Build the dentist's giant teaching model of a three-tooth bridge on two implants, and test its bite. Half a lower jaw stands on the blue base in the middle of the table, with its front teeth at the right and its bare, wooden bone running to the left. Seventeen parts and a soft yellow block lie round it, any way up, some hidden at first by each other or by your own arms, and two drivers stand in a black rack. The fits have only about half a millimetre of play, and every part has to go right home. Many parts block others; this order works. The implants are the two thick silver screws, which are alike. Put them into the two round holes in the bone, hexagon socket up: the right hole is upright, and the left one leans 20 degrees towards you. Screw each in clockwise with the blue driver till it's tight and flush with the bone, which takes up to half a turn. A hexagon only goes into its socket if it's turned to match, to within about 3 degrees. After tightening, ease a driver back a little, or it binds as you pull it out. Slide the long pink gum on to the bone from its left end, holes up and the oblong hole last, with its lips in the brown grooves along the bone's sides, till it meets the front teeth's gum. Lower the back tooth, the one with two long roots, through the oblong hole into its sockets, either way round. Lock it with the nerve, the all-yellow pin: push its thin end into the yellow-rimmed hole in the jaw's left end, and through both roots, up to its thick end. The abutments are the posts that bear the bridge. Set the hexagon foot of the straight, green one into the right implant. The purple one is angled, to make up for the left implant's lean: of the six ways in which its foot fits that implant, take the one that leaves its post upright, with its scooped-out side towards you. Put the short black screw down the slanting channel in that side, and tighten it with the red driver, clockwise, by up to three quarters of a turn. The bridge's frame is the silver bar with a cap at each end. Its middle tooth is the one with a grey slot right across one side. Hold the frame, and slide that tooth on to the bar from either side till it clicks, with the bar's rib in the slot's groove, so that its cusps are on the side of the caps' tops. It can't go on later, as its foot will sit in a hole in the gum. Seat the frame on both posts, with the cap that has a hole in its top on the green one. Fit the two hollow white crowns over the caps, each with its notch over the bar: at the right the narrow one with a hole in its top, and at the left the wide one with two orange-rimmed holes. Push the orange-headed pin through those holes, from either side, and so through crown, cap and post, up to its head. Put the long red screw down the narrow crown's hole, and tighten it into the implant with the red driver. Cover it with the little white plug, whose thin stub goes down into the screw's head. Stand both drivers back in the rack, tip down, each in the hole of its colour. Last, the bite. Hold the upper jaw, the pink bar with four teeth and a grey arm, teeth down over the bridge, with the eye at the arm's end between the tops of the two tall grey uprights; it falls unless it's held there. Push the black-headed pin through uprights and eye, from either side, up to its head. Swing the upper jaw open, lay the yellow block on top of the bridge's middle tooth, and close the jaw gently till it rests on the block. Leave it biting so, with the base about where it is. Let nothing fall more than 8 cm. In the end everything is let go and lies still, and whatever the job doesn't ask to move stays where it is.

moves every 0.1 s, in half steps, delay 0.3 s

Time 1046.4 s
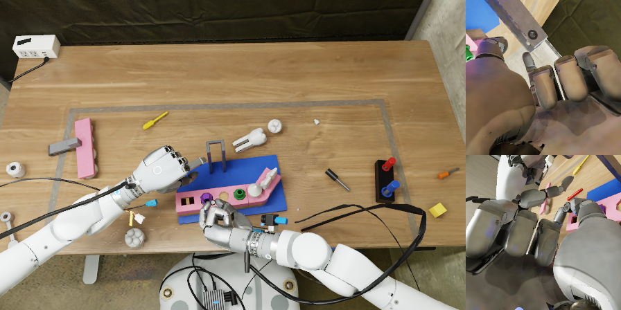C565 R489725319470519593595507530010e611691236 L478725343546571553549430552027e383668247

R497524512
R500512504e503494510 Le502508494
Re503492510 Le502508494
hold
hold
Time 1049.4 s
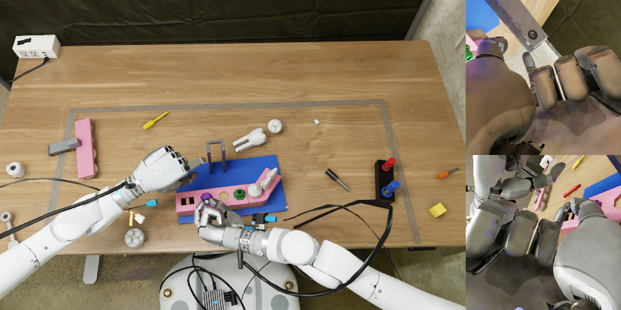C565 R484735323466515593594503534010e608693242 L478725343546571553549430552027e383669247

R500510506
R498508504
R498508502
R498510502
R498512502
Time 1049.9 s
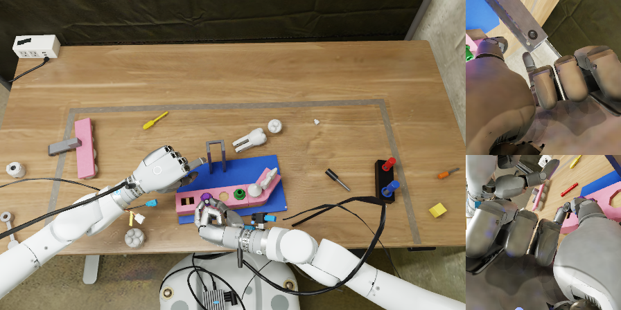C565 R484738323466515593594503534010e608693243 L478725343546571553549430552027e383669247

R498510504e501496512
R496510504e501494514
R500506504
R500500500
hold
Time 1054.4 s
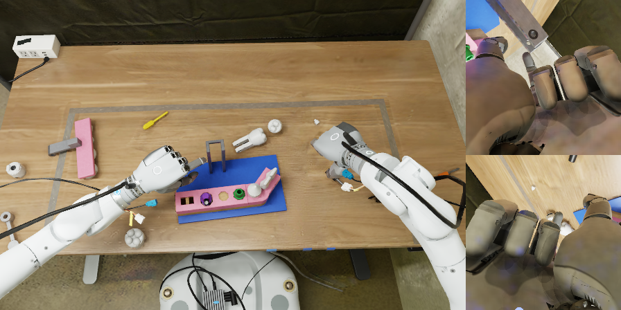C565 R562712341525596508520503402037e614688238 L478725343546571553549430552027e383669247

R644532534497512510500
R634546533498506504500
R624550535
R599556529
R581558524
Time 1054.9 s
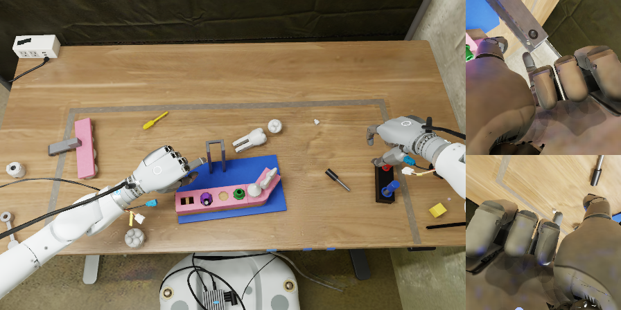C565 R593717350500600501500501400037e617685233 L478725343546571553549430552027e383669247

R543556512
R518550505
R500530500
R498512498
hold
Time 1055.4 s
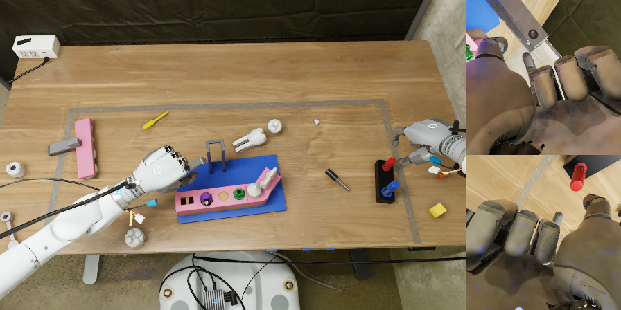C565 R613730355499600501499501400037e618681238 L478725343546571553549430552027e383669247

hold
R502510500500510498500
R502518500500518498500
R498532494498518498500
R498538492498518498500
R498538494498510500500
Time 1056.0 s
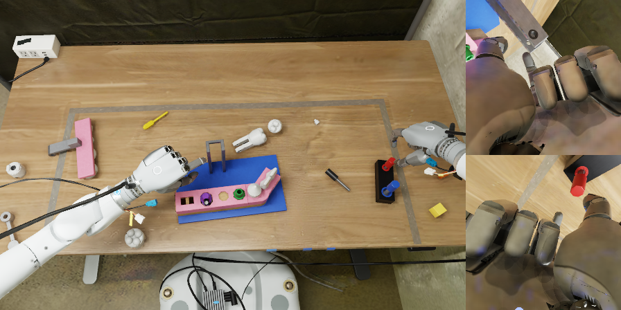C565 R613734356500600502494502400037e617683237 L478725343546571553549430552027e383669247

R498536494
R502530498
R500526498
R498514500
R500506500
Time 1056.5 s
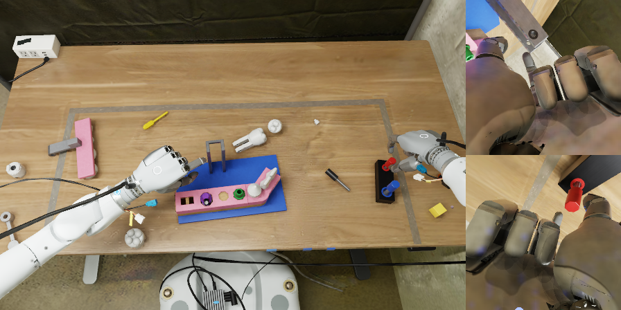C565 R613742355500600501484501401037e614688234 L478725343546571553549430552027e383669247

R500500500500500498461
R500500500500500498461
R500502500500500500487
R502504498500500500487
R502502498500500500487
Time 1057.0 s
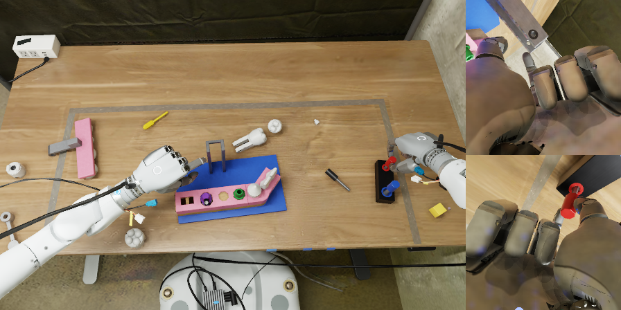C565 R613744355501600501484501401016e614689234 L478725343546571553549430552027e383669247

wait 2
R500496500
R500492500
R500480500
R500470500
R502456500
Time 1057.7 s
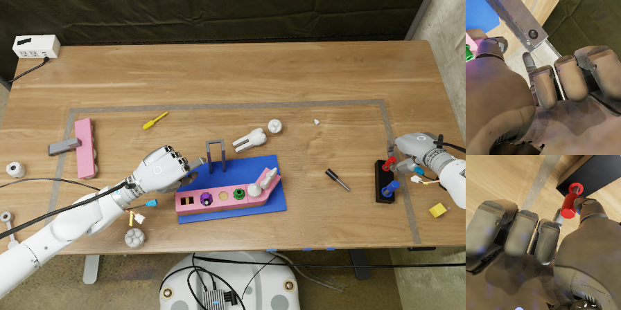C565 R613744355501600501484501401016e614689234 L478725343546571553549430552027e383669247

R502448500
R502464500
R502486500
hold
hold
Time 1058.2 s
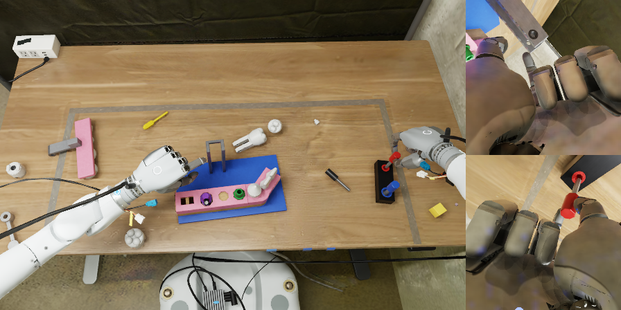C565 R612735355501600501485501401016e615687233 L478725343546571553549430552027e383669246

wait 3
R498476500 L499478486
R496452500500496500490 L498456472
R472446495504478496490 L488426467
R451456487506462492490 L478410469
R425462478506450492490 L460408468500492492500
R411462473506444492490 L446416467499484486500
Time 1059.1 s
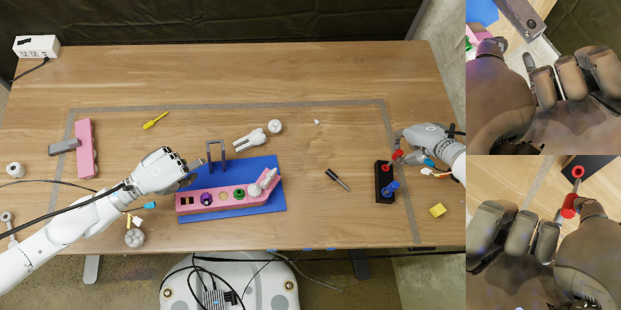C565 R611729354501600501488501401016e616685234 L478720340546572552549430552027e380665243

R399462471508442492490 L442468469493470478500
R394464468508444492490 L445510471490458471500
R382468464508442492490 L446558469480448467500e506536432
R378472463508442492490 L439584471476440467500e510556432
R376476463506444492490 L446612469471440472500
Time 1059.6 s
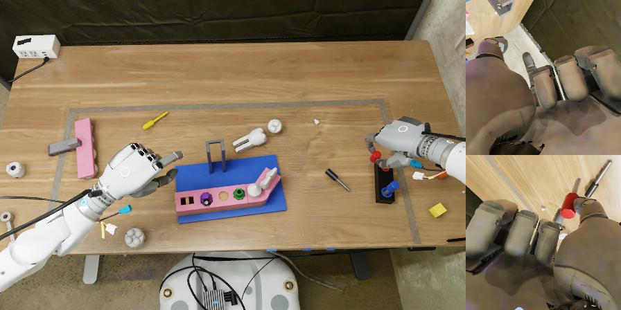C565 R592720348505600507530506405016e620678237 L468701335547567558536426557027e375652232

R376476465508446492490e499472554 L464620470471450478500
R374478465508446492490 L479600481477460485500
R376482463509446490490 L485592485479466489500e545590446
R374484465508444492490 L491570489484476491500e540572456
R370482467508444494490 L488556493488480493500
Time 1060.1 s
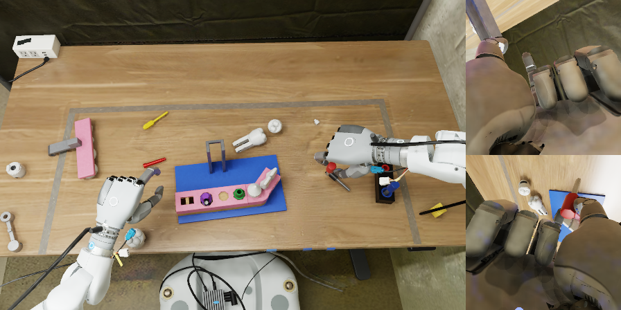C565 R561714338505599516573508432016e621672247 L454719331533568565489434574027e378666218

R367484471508444494490 L494528498494488498500
R365486469510442495490 L500512498
R367492471510440495490e420486606 L500500500
R369496471508440494490e412466607
R379502478508440492490
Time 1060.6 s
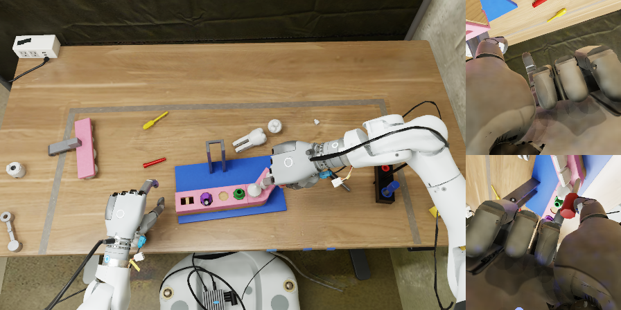C565 R530713327503597523596504474016e611673267 L451735329525575562470445578027e386681210

R385504480511440491490
R405510485513440489490e413374593
R415512487513440489490e398388577
R440520499511454491490e407426551
R456526504507464490490e420456534
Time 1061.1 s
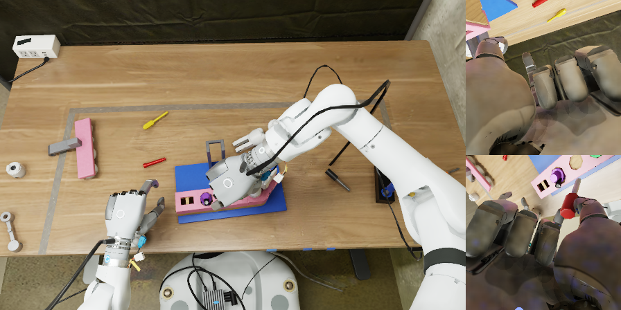C565 R497715319492596528596499529016e590661293 L451735329524575562469445578027e386681209

R479532509502482494490
R491534512
R502524508
R502510500e500488502
Re502484502
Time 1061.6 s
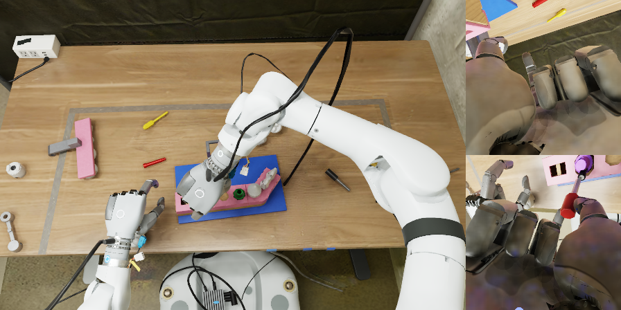C565 R485720318488594531583493556016e573648304 L451735329524574562469445578027e386681209

R504500502
hold
hold
hold
hold
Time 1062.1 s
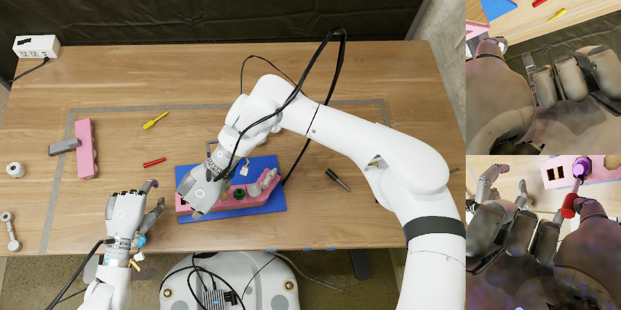C565 R485723319488594531583492556016e573646304 L451735329524575562469445578027e386681209

hold
R500508502
R498514502
R500516504
R500512500e498472504
R502518502e498466504
R514522509502500494490
R511524511502500494490
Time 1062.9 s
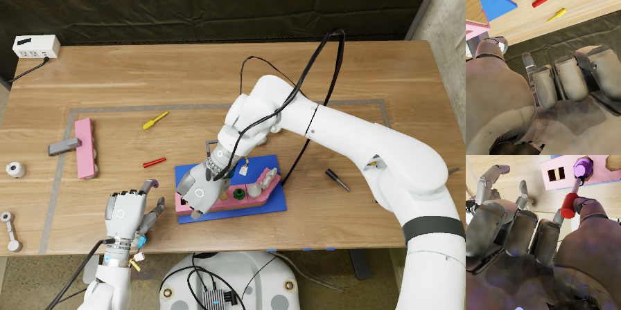C565 R483724320487595530583494556016e572646304 L451735329524574562469445578027e386681209

R511522511502502494490
R513522511504502494490e498492500
R515522511504502494490e500492500
R517522513506500494490
R517522511504500494490
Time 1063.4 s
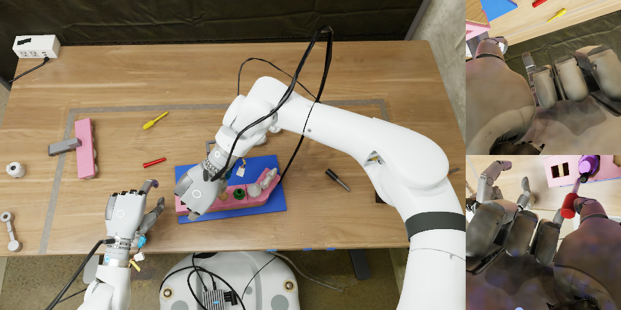C565 R482724319486595528582495557016e571642305 L451735329524574562469445578027e386681209

R517522511504502494490
R517522513504502494490
R515522513504502494490
R515522513504502494490
R515522513504502494490
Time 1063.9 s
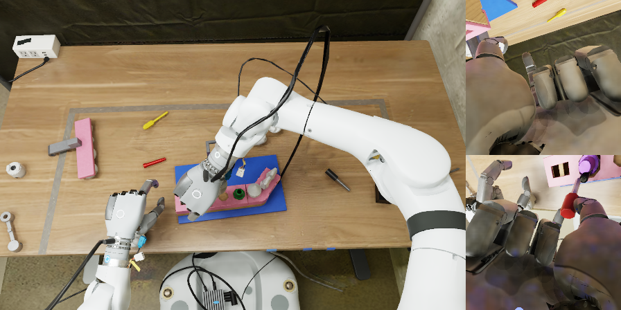C565 R482724319486595528582496557016e571641305 L451735329524574562469445578027e386681209

R521524515504502492490
R527526515507502490490
R531530518507504488490
R527528517507504488490e498482502
R527534519507502490490e496480502
R529540522507502490490
R529542524507502490490
R529542524507502490490
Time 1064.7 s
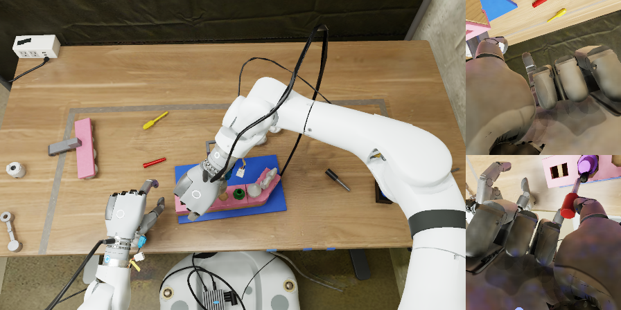C565 R482725319487595529583495556016e571639305 L451735329524574562469445578027e386681209

R531542522507502490490
R531542522507502488490
R533540524509502488490
R533542524509502488490
R533542524509502488490
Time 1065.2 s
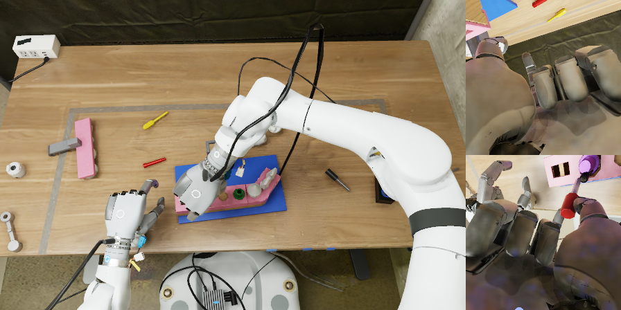C565 R482725319486595528583496556016e571637305 L451735329524574562469445578027e386681209

R533540524509502488490
R533540524509502488490
R533542524509502488490
R533542524509502488490
R539544526509504488490
R545546528509504486490
R549548529509504486490
R544552530509504486490
R544558532509502486490e498500500
R544560532511502487490e496498500
R500500500500500500490
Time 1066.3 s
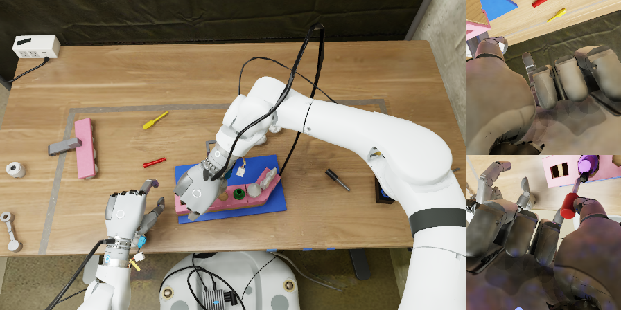C565 R482725319486595527583496556016e571637305 L451735329524574562469445578027e386681209

hold
R506506504
R506506504
R506506504
R512510507
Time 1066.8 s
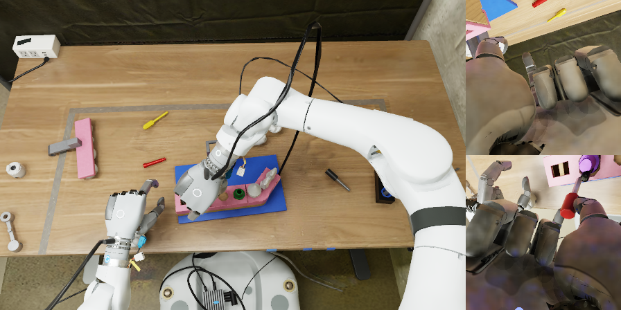C565 R482725319485595526583497556016e570635305 L451735329524574562469445578027e386681209

R516514507504500496490
R520516509504500494490
R517520511504502494490
R517526513504502496490
R517528515
R517528513504500494490e496498500
R517528513504500494490e494498502
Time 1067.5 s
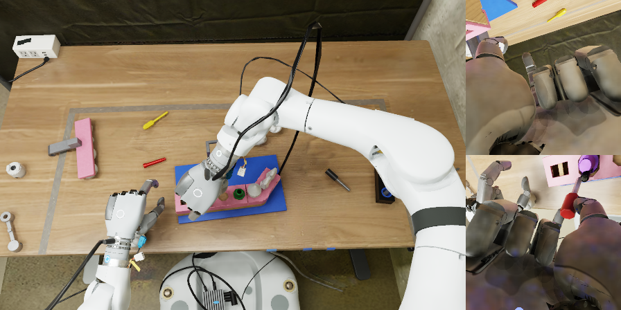C565 R482725319485595527583497556016e571635305 L451735329524574562469445578027e386681209

R521528515504502492490
R521526515504502492490
R521526515504502492490
R521528515504502492490
R521528515504502492490
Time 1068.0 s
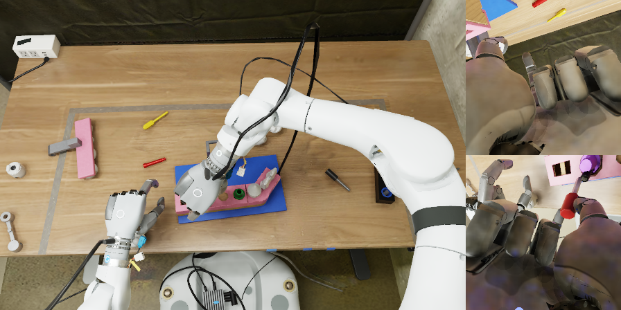C565 R482725319484595526582499557016e571635305 L451735329524574562469445578027e386681209

R521528513504502492490
R521528513504502494490
R521526515504502494490
R521528513504502492490
R521528513506502492490
R521526515506502492490
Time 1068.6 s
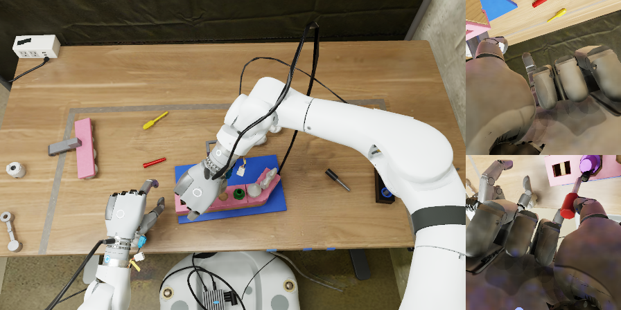C565 R482725319484595526582499557016e570634305 L451735329524574562469445578027e386681209

R521526515504502492490
R521526515504502494490
R521526515504502494490
R519528513504502494490
R519528513506500492490
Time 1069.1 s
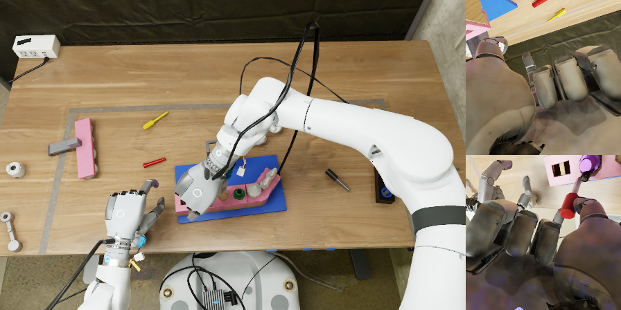C565 R482725319484595526583498556016e570634305 L451735329524574562469445578027e386681209

R519526513506500492490
R519518511506500494490
R520510507504502494490
R518504505504502494490
R516496503504502494490
R512488499
R501478490
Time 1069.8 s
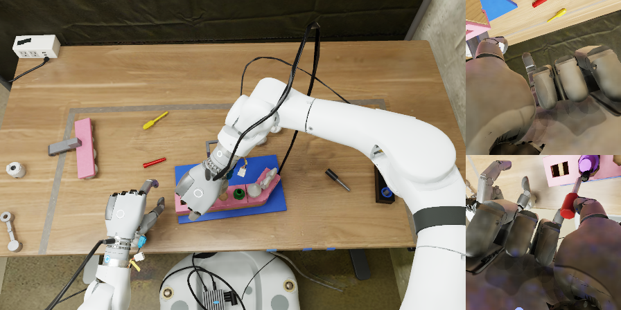C565 R483725319485595527583497556016e571634305 L451735329524574562469445578027e386681209

R498484496
R498492500e496488500
R498496500e496490500
hold
R498498496
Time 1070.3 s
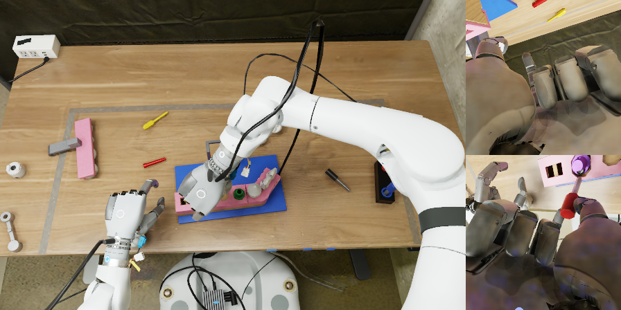C565 R485723319488595529583494555016e573632305 L451735329524574562469445578027e386681209

R496498496
hold
hold
hold
hold
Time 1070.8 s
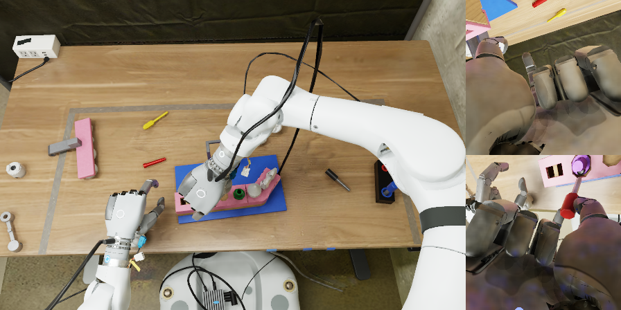C565 R485723319488595529583494555016e573631305 L451735329524574562469445578027e386681209

R500480496498500502490
R501462490
R498482498498504504490
R496510508498506506490
R501530510
R504532508
R502520504
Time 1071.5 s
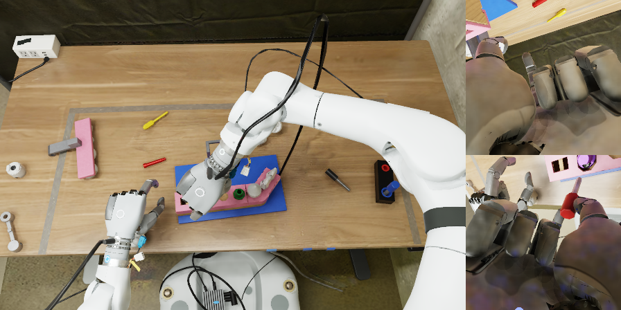C565 R484718317486595528584496555016e574629304 L451735329524574562469445578027e386681209

R500508500
hold
hold
hold
R502508502
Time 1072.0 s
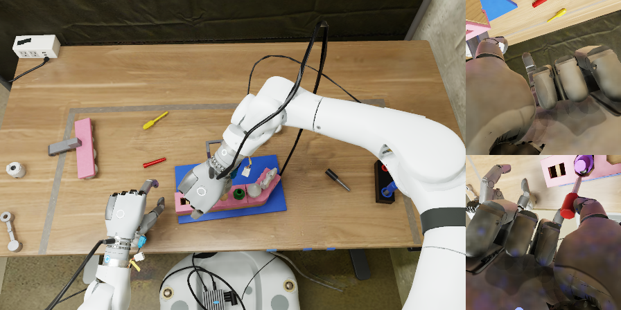C565 R484723319485595527585498553016e574633304 L451735329524574562469445578027e386681209

R502514504
R502516504
R500512502
R500512502
R502514502
R502516502
R502510502
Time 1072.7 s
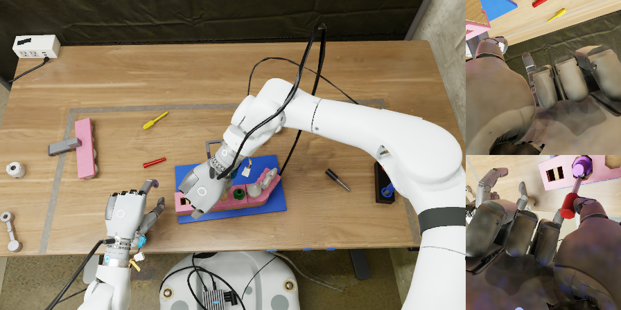C565 R484726320485595527585498553016e573634305 L451735329524574562469445578027e386681209

R500504500
hold
hold
hold
hold
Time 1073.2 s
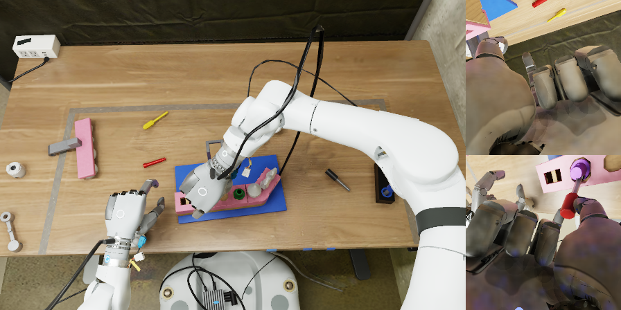C565 R484728320485595527585498553016e572635305 L451735329524574562469445578027e386681209

R500502500
R500504502
R500504502
R502504502
R502504500
R500504500
R500504500
R500504502
R502504502
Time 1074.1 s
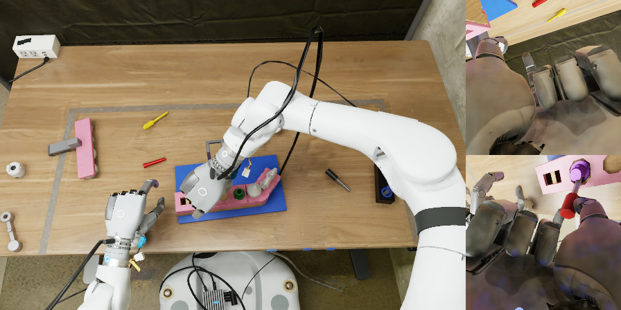C565 R484729321485595527585498553016e572636305 L451735329524574562469445578027e386681209

R500500500
hold
hold
R502498500
hold
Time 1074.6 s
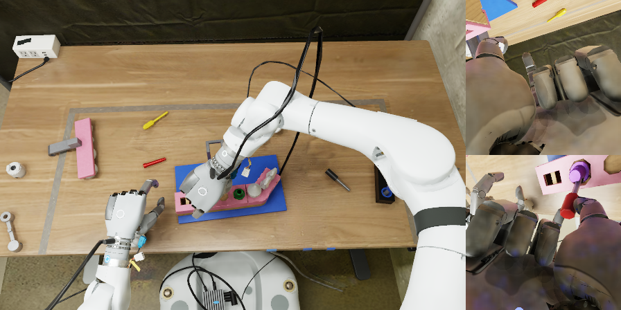C565 R484729321485595527585498553016e571636305 L451735329524574562469445578027e386681209

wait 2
R502500500
R502504502500492498490
R502506502500486494490
R500508504500478492490
R498506504501474490490
R498508504503474490490
R500506502503474490490
R502504502503472488490
R502502500507474488490
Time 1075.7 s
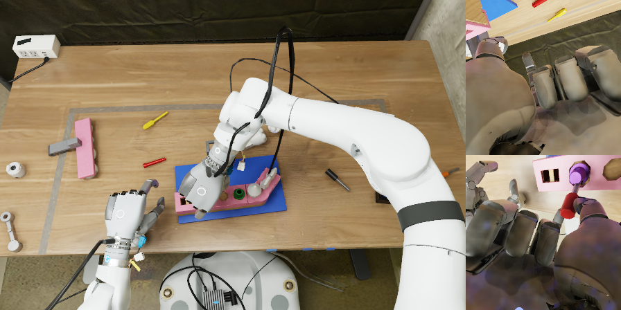C565 R484730321486596525574494567016e562634306 L451735329524574562469445578027e386681209

R502500500506486492490
R504498500502496496490e474460493
Re484472495
R506498502
R502502502
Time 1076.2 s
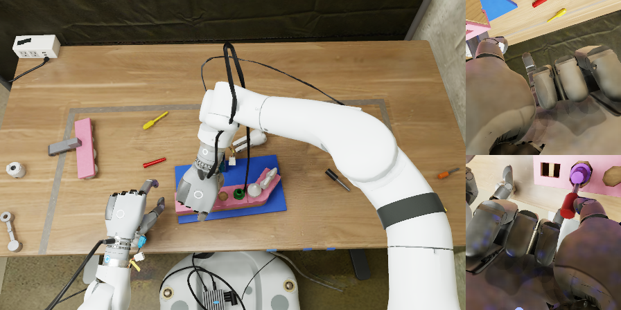C565 R484730321488596525561487578016e550628305 L451735329524574562469445578027e386681209

R500506502
R500508502
R500500500
R500500500
hold
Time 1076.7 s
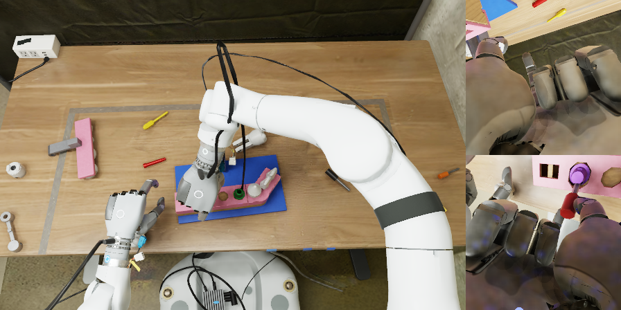C565 R485730322489596526561486578016e548625305 L451735329524574562469445578027e386681209

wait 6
R500500500500504502490
R500504502500510504490
R500506502500516506490
R500506502500518506490
R502502500500522508490
R502500500499526510490
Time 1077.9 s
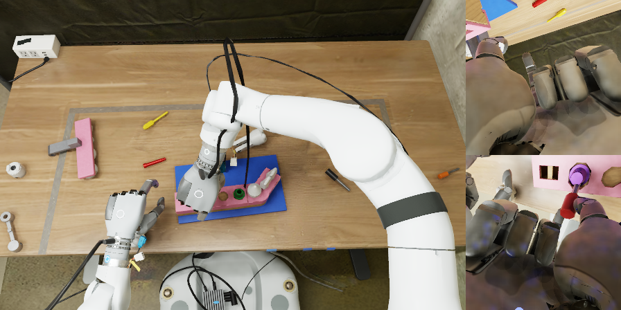C565 R484731322489596526564487576016e549625305 L451735329524574562469445578027e386681209

R502498500499530510490
R502498498499532512490
R502500498499530512490
R502500498497532512490
R500500500497532512490
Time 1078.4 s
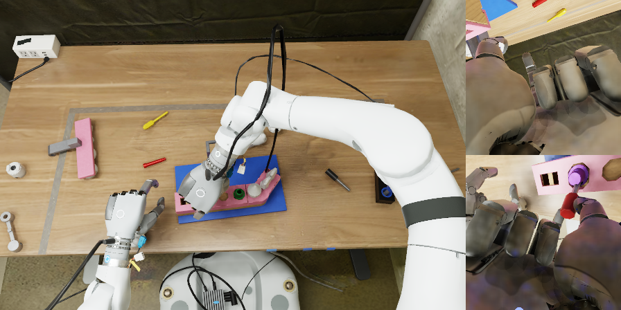C565 R484731321487595528581493558016e563626305 L451735329524574562469445578027e386681209

R502502500497532512490
R502502498497532512490e569530480
R502500498499532512490e569532476
R500500498499532512490
R500500498497532512490
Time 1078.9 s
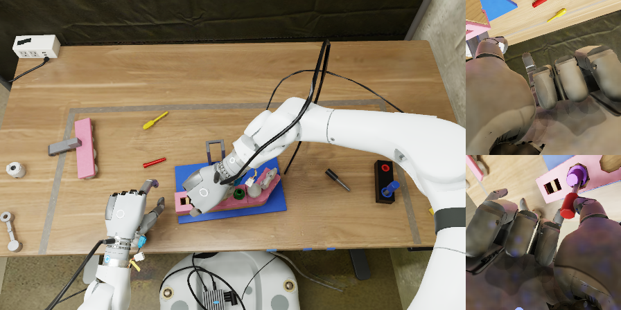C565 R484731321486594531594503533016e580630302 L451735329524574562469445578027e386681209

R502500498497532512490
R502500498497532512490
R500500498497532512490
R500500498497532512490
R500500496497532512490
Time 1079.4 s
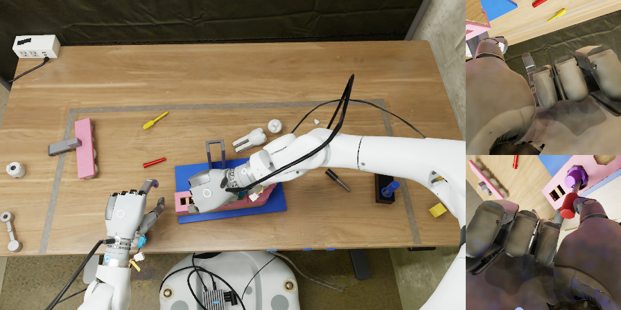C565 R484731321485593534599514505016e595637296 L451735329524574562469445578027e386681209

R500502496497532512490
R500502496497532512490
R500500498497532512490
R500500496499532512490e526544465
R500500496499532512490e522546467
